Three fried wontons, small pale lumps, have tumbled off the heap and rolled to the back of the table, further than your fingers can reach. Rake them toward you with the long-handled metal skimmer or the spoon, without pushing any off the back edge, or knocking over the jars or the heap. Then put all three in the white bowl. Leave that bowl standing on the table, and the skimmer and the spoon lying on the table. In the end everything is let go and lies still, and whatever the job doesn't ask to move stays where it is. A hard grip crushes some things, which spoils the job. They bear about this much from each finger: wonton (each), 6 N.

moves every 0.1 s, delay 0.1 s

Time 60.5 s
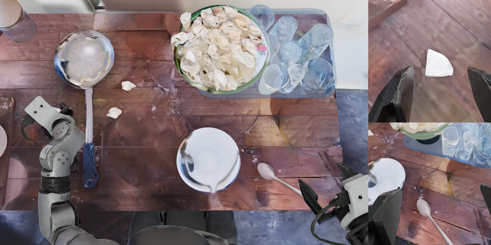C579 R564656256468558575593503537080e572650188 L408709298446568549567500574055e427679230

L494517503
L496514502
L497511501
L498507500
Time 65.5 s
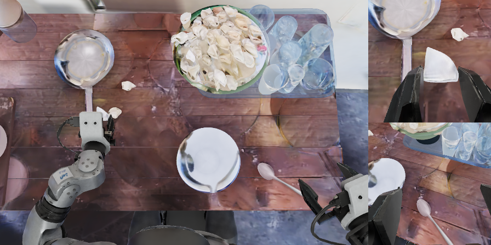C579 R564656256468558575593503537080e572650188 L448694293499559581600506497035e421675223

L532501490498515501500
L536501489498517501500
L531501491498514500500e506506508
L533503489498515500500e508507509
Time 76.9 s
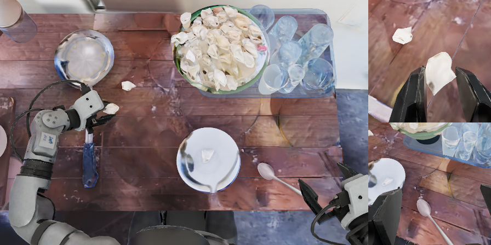C579 R564656256468558575593503537080e572650188 L451703299564568535547501412029e420661237

L533482488500509501500
L535485486500509501500
L535488484499508502500
L537489482499508502500
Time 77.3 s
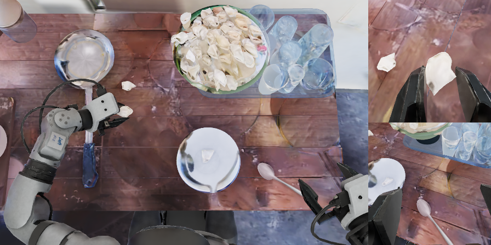C579 R564656256468558575593503537080e572650188 L464696294567569528536503407029e420659237

L526493487499506502500
L526496486499506502500
L530496484499507502500
L537494480498509503500
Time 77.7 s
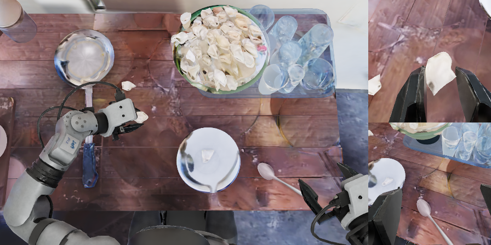C579 R564656256468558575593503537080e572650188 L472693290568570524529504405029e421658239

L526497485498506502500
L525500485498506503500e510508511
L528501483498507503500e513510514
L535498481500509504500
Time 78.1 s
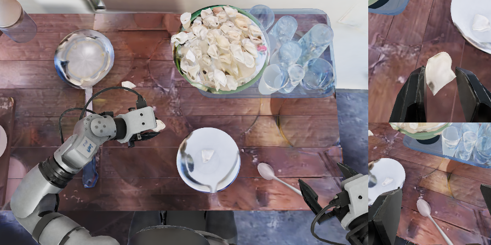C579 R564656256468558575593503537080e572650188 L483691284568571516520502402029e423658243

L521499488501505504500
L522503486500506504500
L526507481498508505500
L534507477498510505500
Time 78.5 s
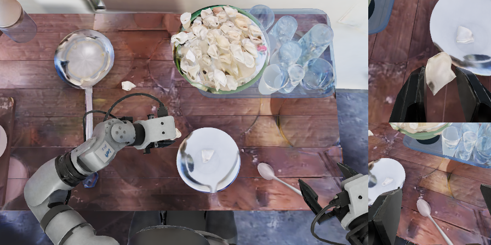C579 R564656256468558575593503537080e572650188 L493690279567573510511504401029e429661248

L522507484499506505500
L520511484499506505500
L524515481499508506500
L530517477499511506500
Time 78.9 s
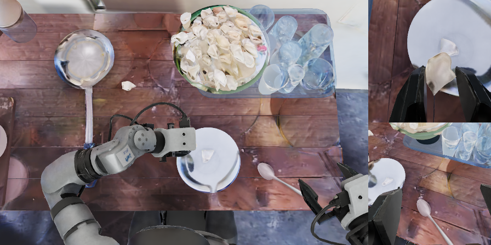C579 R564656256468558575593503537080e572650188 L503692273565576503501503400029e436662253

L519514484499507506500
L515520487499506506500
L517526486500507507500
L518526487501508507500
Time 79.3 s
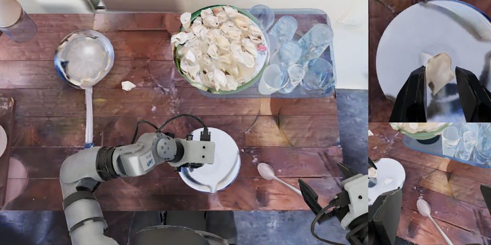C579 R564656256468558575593503537080e572650188 L511698265560580494490500400029e444664257

L513525491501507506500
L507525495502506505500
L505522497502505503500
L503518498501504502500
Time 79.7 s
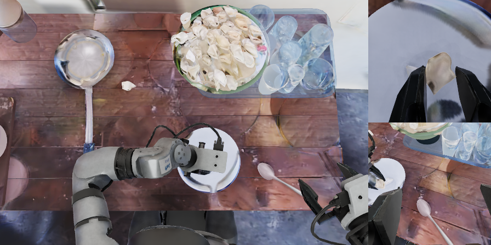C579 R564656256468558575593503537080e572650188 L515707262554583490482500402029e450667258

L502510498500502502512
L502504498501502501512
L501496500501499500507
L500490501501497499500
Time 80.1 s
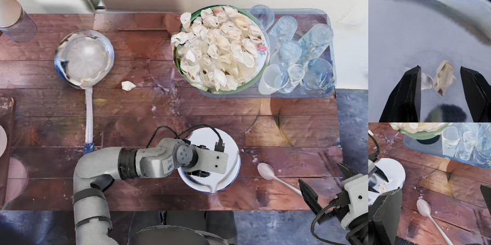C579 R564656256468558575593503537080e572650188 L515709262553584489481499402040e450667258

L495478509501491497500
L490469516502487495500
L483466526502483494500
L479467531503482493500
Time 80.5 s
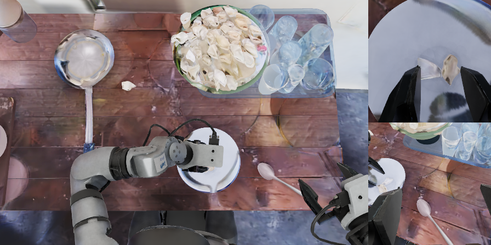C579 R564656256468558575593503537080e572650188 L512701267557582498493502400040e447666257

L477474532503482494523
L478479530503484495523
L482484525502487496512e485490496
L481487526502487496500e485490495
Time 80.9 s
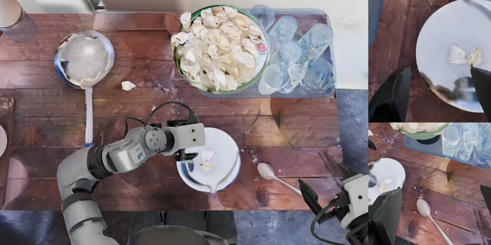C579 R564656256468558575593503537080e572650188 L504692278561578514515505401062e441664256

L480489527502487496500
L482490526502488496500
L479493527502487496500
L476494529502486496500
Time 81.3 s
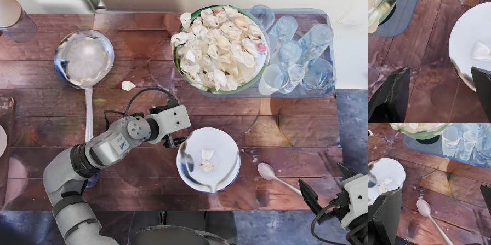C579 R564656256468558575593503537080e572650188 L496688287561575525531507405063e435661254

L478495527503487497500
L476497529503486497500
L473500530503485498500
L474501528503486498500
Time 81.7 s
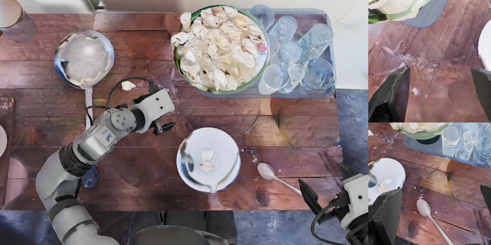C579 R564656256468558575593503537080e572650188 L487687296559572537547506412063e432661251

L474503527503486498500
L471506527502485498500
L472507525502486498500
L472510524502486498500
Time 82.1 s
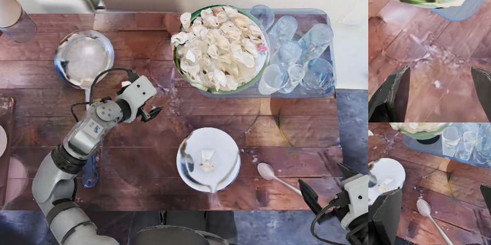C579 R564656256468558575593503537080e572650188 L478689305553570547562506422063e430662249

L470513524502485498500
L472513522501486499500
L474516519501487498500
L476518515500488498500
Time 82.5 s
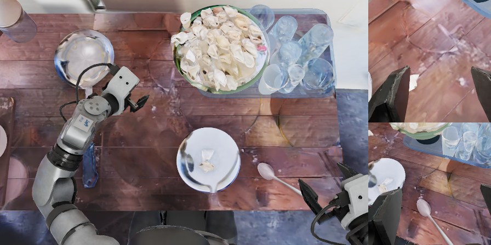C579 R564656256468558575593503537080e572650188 L468694312546568556574505433063e429665247

L478518513500489499500
L483514511501491499500
L491508507501495500500
L493508504500496500500
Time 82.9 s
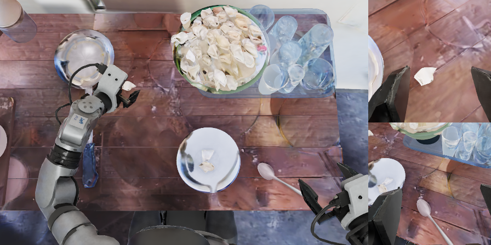C579 R564656256468558575593503537080e572650188 L461700316540568561582502443063e430667246

L494509503500496500500
L494510503500495499500
L495509503500495499500
L496507503500496500500
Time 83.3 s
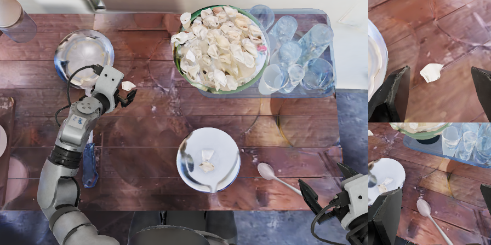C579 R564656256468558575593503537080e572650188 L459703317538568563586501448063e430669246

L497507502500497500500
L498507501499498500500
L498507501499498500500
L498506501500498500500
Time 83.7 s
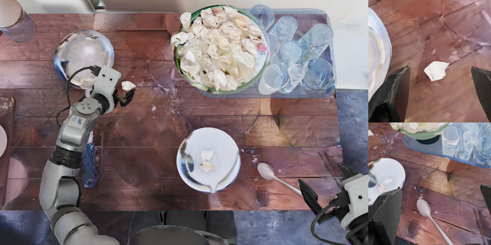C579 R564656256468558575593503537080e572650188 L457705317535568564588500452063e430670245

L500504501
L501502500
L502501500
L502501500
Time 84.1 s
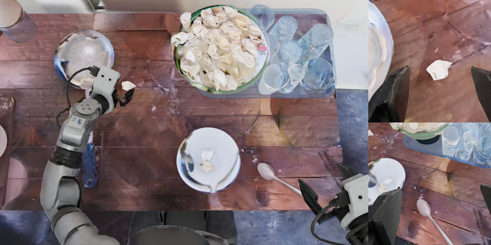C579 R564656256468558575593503537080e572650188 L456706318535567565589499454063e431670245

L502501500
L501501500
hold
hold
hold
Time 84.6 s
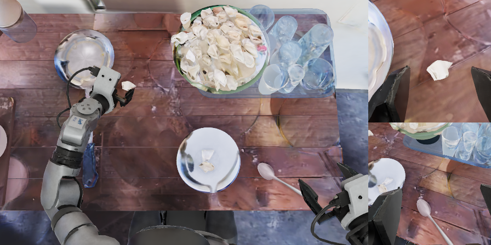C579 R564656256468558575593503537080e572650188 L456706318534567565589500454063e431670245

L502506502499507500485
L504512503499513501485
L502516505499516502491
L502517505499517502500
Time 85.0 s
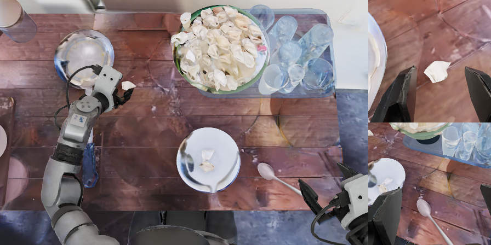C579 R564656256468558575593503537080e572650188 L458708318541568561584499445049e432670247

L501518505499517502500
L499519505499517502500
L497516502500510502500
L494513500500504502500
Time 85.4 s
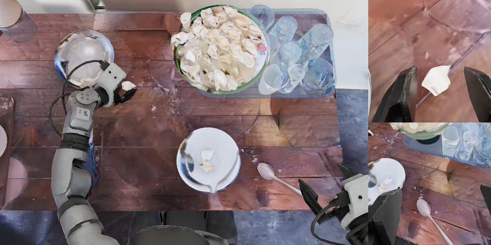C579 R564656256468558575593503537080e572650188 L460714321553569550570499428048e438669252

L496508499
L497506499
L497504499
L498504499
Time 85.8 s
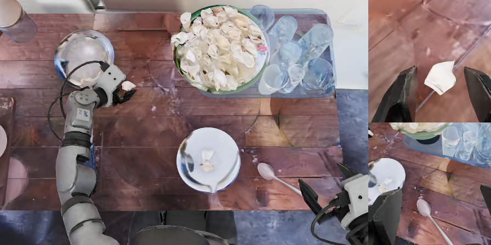C579 R564656256468558575593503537080e572650188 L459715321553568551569500427048e440669253

L498504499498500501479
L498504499498499501479
L497504498498499501489
L497503498
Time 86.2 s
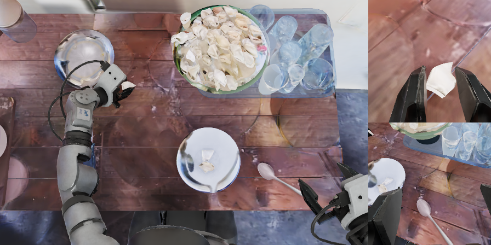C579 R564656256468558575593503537080e572650188 L459715321554568550568500427029e440668253

L497503498
L497503498
L498496498
L498489498
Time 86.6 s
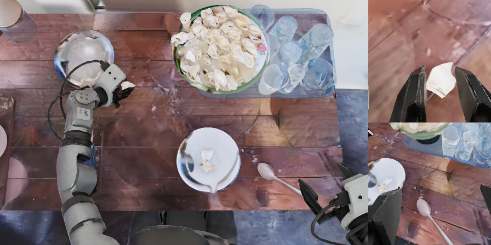C579 R564656256468558575593503537080e572650188 L458715320552569550569500428029e439668253

L501474499
L506459501502502498500
L509466503503502498500
L511477504503502497500
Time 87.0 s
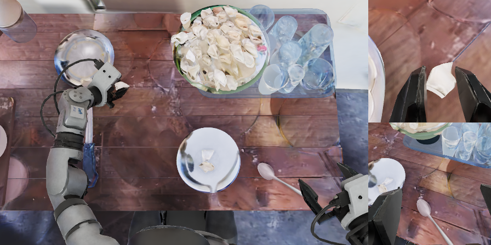C579 R564656256468558575593503537080e572650188 L456710319550572548570500429029e435666252

L509486505503501497500
L507487506504501497500
L506487506504501497500
L506487506504502497500
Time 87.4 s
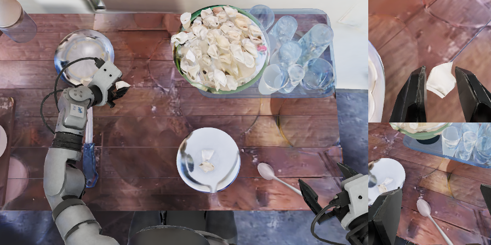C579 R564656256468558575593503537080e572650188 L457708319550572548570499429029e435665252

L505490505504502498500
L503494503
L501498501
hold
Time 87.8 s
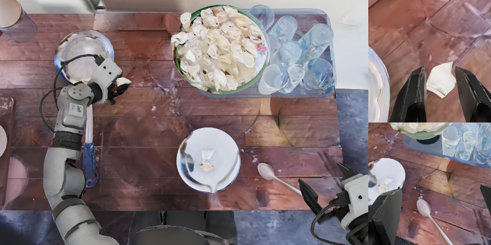C579 R564656256468558575593503537080e572650188 L458705320552569550569500428029e435665252

hold
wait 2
L501499498499502500500
L503497497499504501500
L512492490499509501500
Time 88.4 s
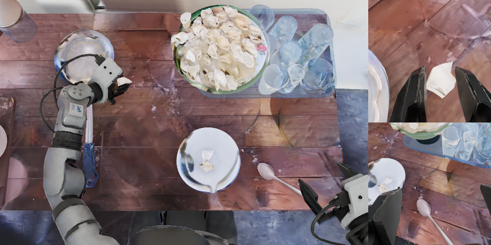C579 R564656256468558575593503537080e572650188 L459705320553569549568500426029e434664252

L520487483499513503500
L529485477499515503500
L533488474498514502500
L533488474498513501500
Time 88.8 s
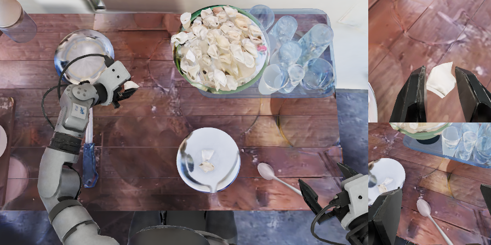C579 R564656256468558575593503537080e572650188 L466700315559570541556501417029e432663251

L531491472498512502500
L530491472498512502500
L530491473498512502500
L529492473498511503500
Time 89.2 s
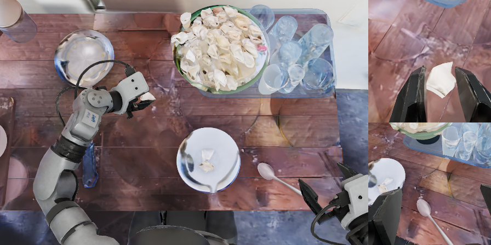C579 R564656256468558575593503537080e572650188 L477696305564571529542500409029e431662250

L529491473499511503500
L530492472499511503500
L530493472499511502500
L529495471499511503500
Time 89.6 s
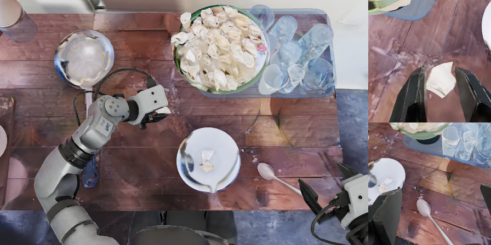C579 R564656256468558575593503537080e572650188 L489692294565574518527500404029e433661252

L528496471499510503500
L527498470499511504500e515505509
L526500470499511504500
L524500473501510505500
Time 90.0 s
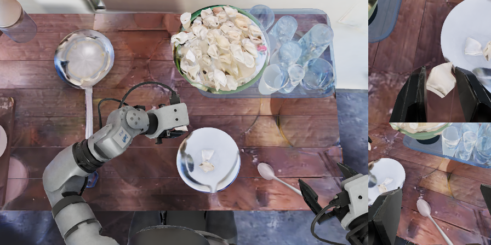C579 R564656256468558575593503537080e572650188 L500691282565576506511498401029e437662255

L520506474501509506500
L519514471501510506500
L518519470500510507500
L512527475500509507500
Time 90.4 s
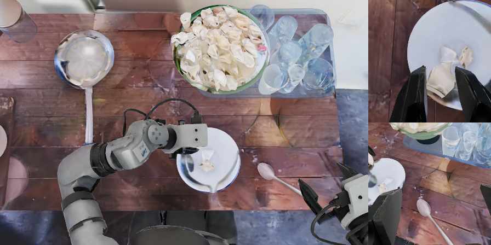C579 R564656256468558575593503537080e572650188 L508693272561579499498501400029e443664257

L506535480500508507500
L502529489500505505500
L502523495501503503500
L500522498501502503500
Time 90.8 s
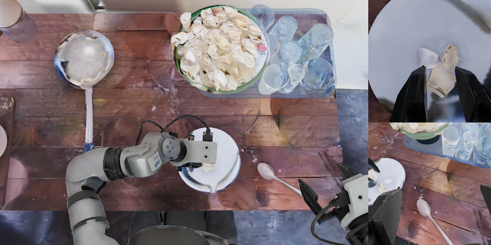C579 R564656256468558575593503537080e572650188 L510702266556583494490499400029e446667257

L500520500
L500517501
L501509501501500501512
L501504501501500500512
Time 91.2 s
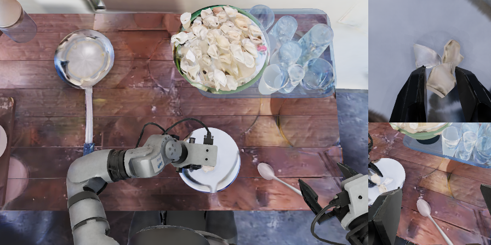C579 R564656256468558575593503537080e572650188 L510708265554584493488499401033e445668256

L499497502501500500507
L499491502
L492477504
L487464505500499499500
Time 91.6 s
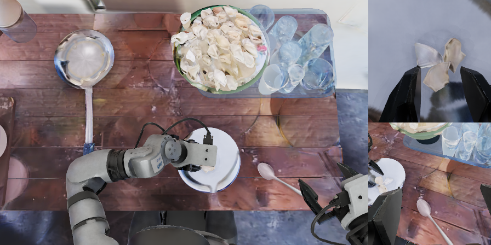C579 R564656256468558575593503537080e572650188 L508705266553584494488500401040e444666256

L477455507499496497540
L471450507499494495540
L466448509499489493525
L467447510499487491506
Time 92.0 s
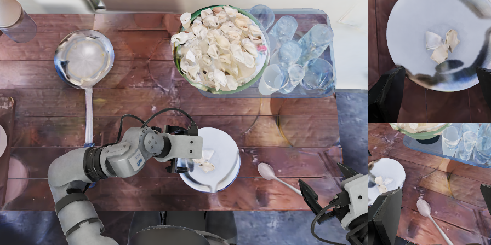C579 R564656256468558575593503537080e572650188 L499691269556583497494500400076e437659255

L466447511500485490500e470474480
L465446513501484490500e471472477
L480464507500490492500
L494483503499496495500
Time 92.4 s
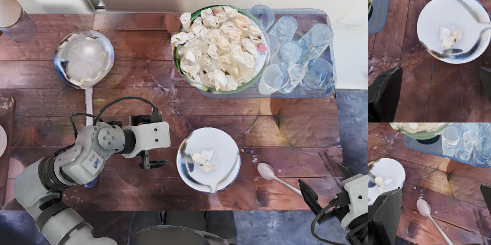C579 R564656256468558575593503537080e572650188 L486673273563577509512501401079e427650249

L501496501
L499499503
L499499504
L499499504
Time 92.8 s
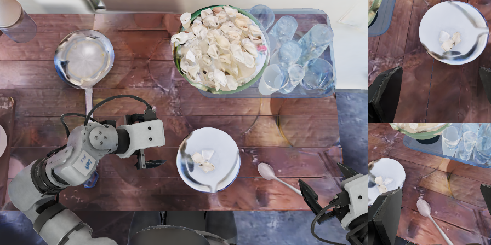C579 R564656256468558575593503537080e572650188 L486671273565576509513500401079e426649248

L499500503
L500500502
hold
hold
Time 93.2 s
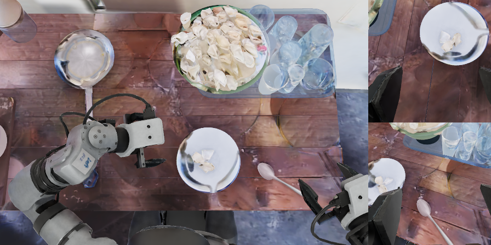C579 R564656256468558575593503537080e572650188 L486671274565575509514499401079e426649248

hold
hold
hold
hold
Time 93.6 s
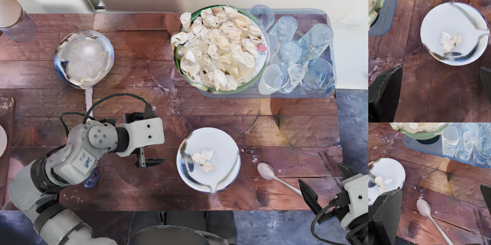C579 R564656256468558575593503537080e572650188 L486671274565575509514500401079e426649248

hold
hold
hold
hold
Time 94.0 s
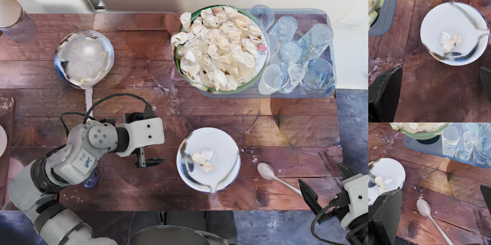C579 R564656256468558575593503537080e572650188 L486671274565575509514500401079e426649248

hold
hold
hold
hold
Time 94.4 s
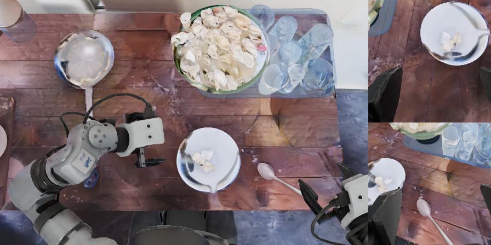C579 R564656256468558575593503537080e572650188 L486671274565575509514499401079e426649248

done
